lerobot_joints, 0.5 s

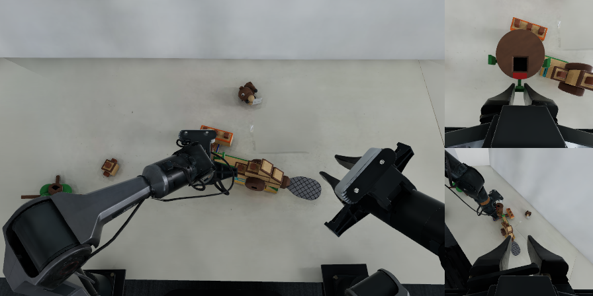R joints 28 44 -62 5 62 -25, 186 -180 365, 66 41 -63, 68 -68 27, 29. L joints -50 101 -65 14 48 -56, 268 53 109, 26 -1 -97, -2 -100 1, 15. Camera 2 2 849, 42 1 -91, 1 -100 0
{"right_j1.pos": 27.9, "right_j2.pos": 44.1, "right_j3.pos": -62.3, "right_j4.pos": 4.7, "right_j5.pos": 61.7, "right_j6.pos": -24.8, "right_grip.pos": 29, "left_j1.pos": -49.8, "left_j2.pos": 100.8, "left_j3.pos": -65.1, "left_j4.pos": 13.9, "left_j5.pos": 48.1, "left_j6.pos": -55.5, "left_grip.pos": 15}

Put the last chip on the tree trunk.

{"right_j1.pos": 27.9, "right_j2.pos": 44.1, "right_j3.pos": -62.3, "right_j4.pos": 4.7, "right_j5.pos": 61.7, "right_j6.pos": -24.8, "right_grip.pos": 29, "left_j1.pos": -49.4, "left_j2.pos": 100.8, "left_j3.pos": -65.1, "left_j4.pos": 13.8, "left_j5.pos": 48.1, "left_j6.pos": -54.8, "left_grip.pos": 0}
